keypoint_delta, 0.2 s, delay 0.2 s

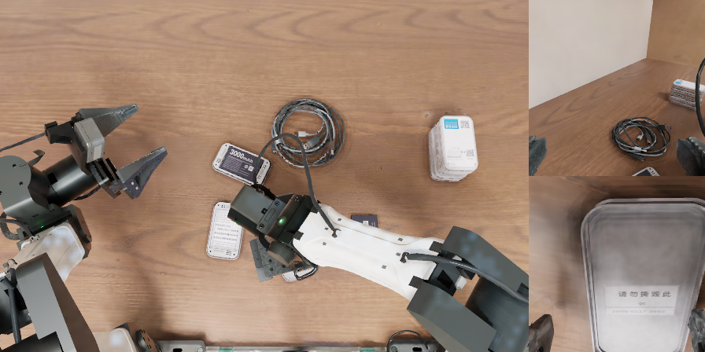R 29 867 147, -1 100 0, 97 1 26, 81. L -189 665 297, 82 0 57, 57 -1 -82, 75. Camera 890, -2 95 33, 100 2 0

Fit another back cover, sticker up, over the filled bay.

R502503499497502499506500500 L500500500503500496497500504
